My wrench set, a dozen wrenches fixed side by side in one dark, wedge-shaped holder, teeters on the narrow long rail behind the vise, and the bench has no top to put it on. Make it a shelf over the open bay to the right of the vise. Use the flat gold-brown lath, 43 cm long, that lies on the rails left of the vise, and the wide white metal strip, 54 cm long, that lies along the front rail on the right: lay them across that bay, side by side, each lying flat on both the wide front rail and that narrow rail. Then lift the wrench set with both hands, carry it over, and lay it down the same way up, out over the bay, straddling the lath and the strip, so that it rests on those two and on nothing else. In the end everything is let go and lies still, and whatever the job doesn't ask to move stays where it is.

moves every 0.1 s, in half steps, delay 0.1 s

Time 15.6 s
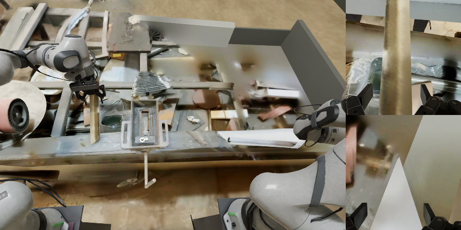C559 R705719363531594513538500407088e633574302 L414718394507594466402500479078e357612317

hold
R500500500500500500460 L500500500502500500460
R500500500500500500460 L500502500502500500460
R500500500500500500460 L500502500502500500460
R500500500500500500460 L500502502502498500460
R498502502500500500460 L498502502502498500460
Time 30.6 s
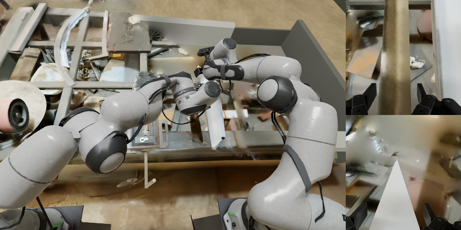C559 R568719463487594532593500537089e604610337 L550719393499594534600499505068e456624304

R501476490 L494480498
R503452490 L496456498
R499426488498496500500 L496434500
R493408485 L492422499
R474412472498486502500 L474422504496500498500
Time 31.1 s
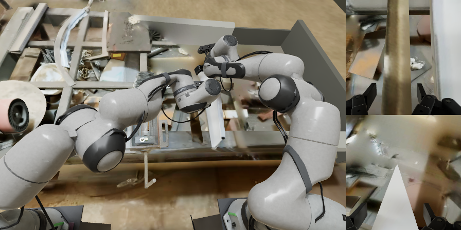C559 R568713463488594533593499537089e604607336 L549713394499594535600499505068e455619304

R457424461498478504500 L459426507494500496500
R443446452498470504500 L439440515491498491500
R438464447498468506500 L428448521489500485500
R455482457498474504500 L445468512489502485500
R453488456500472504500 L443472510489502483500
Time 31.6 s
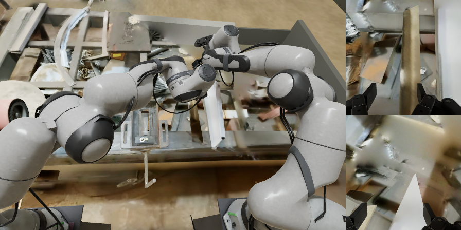C559 R559700459484593532588498548089e604598333 L541700400501594535600496508068e449607306

R449490456502470504500 L441472508491504481500
R459490465502476504500 L458478499491504483500
R458490469504476506500 L448476504491504481500
R458490473504478506500 L441474508492504479500
R454490472506476506500 L433470515492504475500
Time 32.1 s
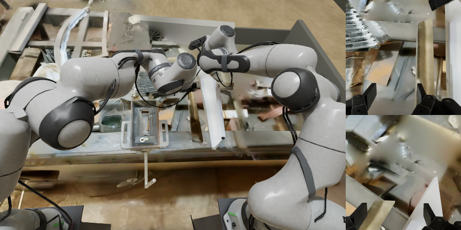C559 R550699453480594529580499560089e604595331 L529696404509594533599487509068e438596309

R465492479506480506500 L449476510494504479500
R463492479506480504500 L443476512494504477500
R464492477506480504500 L441478510494506473500
R456492475506478504500 L435478511494506469500
R463492481506482504500 L445482512496506476500
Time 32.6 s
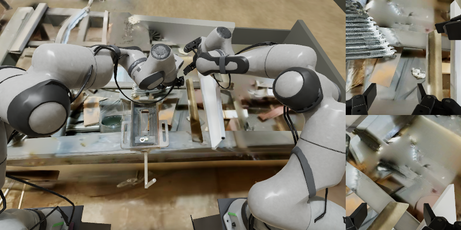C559 R543699448476593528573499568089e603594330 L516693408521593530596475509068e426588310

R463494481508480505500 L437486515498506474500
R461494481508478505500 L437486513500508472500
R456496477508476505500 L431488515501508466500
R463494481508480505500 L443488514500506472500
R461494481508480505500 L437490517502506472494
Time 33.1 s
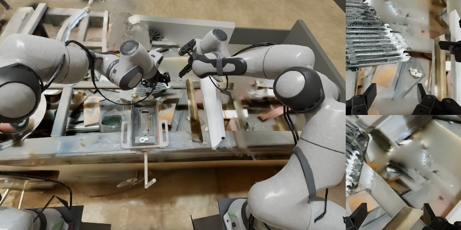C559 R535699444473593526566498575089e603593330 L502692411536589528592460508068e411584313

R461496481508480503500 L436490519502508468494
R455496479510478503500 L434492523505510464495
R465496483508482503500 L448494526504508468500
R461496483510480503500 L441498534505506466500
R459496483510478503500 L443500536505506462500
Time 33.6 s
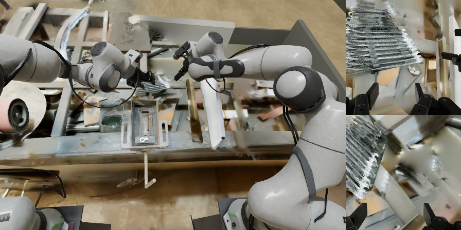C559 R528700439469592524558498582089e602593330 L486693411549583526585448504062e391585315

R453496480510476503500 L437498537507508458500
R463496487510480503500 L451496538507504462500
R459496487510480503500 L445496544507504460494
R457498487510480503500 L440494548507504458494
R451500484510478503500 L432494549507506456495
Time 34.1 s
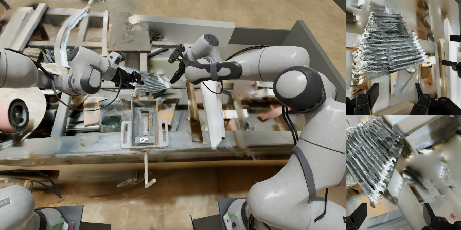C559 R520700434466591523549496587089e601592330 L473695412563574524576435499058e370595316

R459500491510482503500 L444492546507504462500
R453500488510478503500 L438500546505504462500
R447500486512476503500 L436508545505504460500
R445500486510476505500 L438508548505506462500
R445502486510478505500 L448522550504502468500
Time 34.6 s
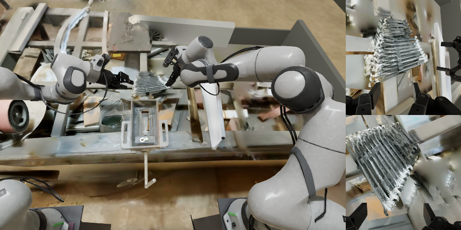C559 R513701429465591521539494592089e599592330 L461697413576561522563423495055e352610313

R451504490510480507500 L460530551506500472500
R458504497510482507500 L476534548506500478500
R466504501508484507500 L487530545503500482500
R475502508508488507500 L491526545503498486500
R483500513508492507500 L489522545503498490500
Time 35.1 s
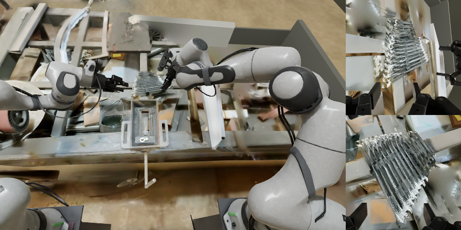C559 R506701425463591519530492595089e597593330 L456703414583552521555417493055e344623311

R487500515508494507500 L487522543502498494500
R487500515506496506500 L485522541
R487500515506496506500 L485526541
R489500515506496506500 L485530539
R489500513506496504500 L485530539
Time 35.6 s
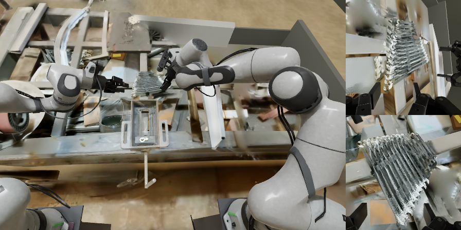C559 R505701425462590520528491595089e597593330 L456705415584550521553415492055e344627311

R493500512 L485528539
R495498510 L485522539
R497498508 L485518541
R499496508 L485516539
R502498504 L485516539
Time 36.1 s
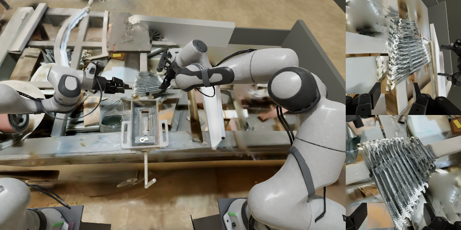C559 R504701426460589521527490596089e598594331 L456707415584550521552415492055e344628311

L485516539
L483510537
L482504529
L485498519
L489496509
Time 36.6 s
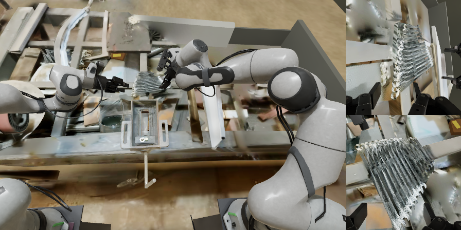C559 R504701427460589521527489596089e598595331 L455709419584549521552415492055e346631313

L496496502
L500496498
L502496496
L502496496
L500496496
L500496496
L500496496
L500496496
L500496496
L500496496
L498498496
L498498496
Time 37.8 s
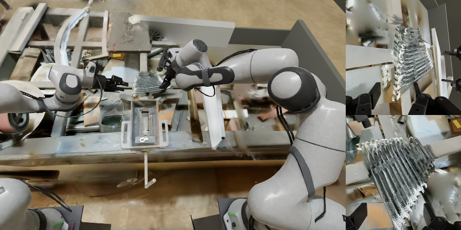C559 R504701427460589521527490596089e598595331 L455709420584549522552415492055e346631313

L496498498
L496500498
L496500498
hold
L496502498
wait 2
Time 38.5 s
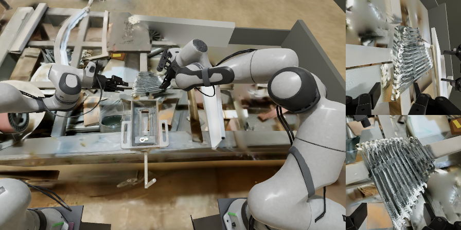C559 R504701427460589521527490596089e598595331 L455709420584549522552415492055e346630313

hold
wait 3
R504520498 L520510505
R508540499500502500500 L539518511
R508556499 L553526516
R506566500 L558532522
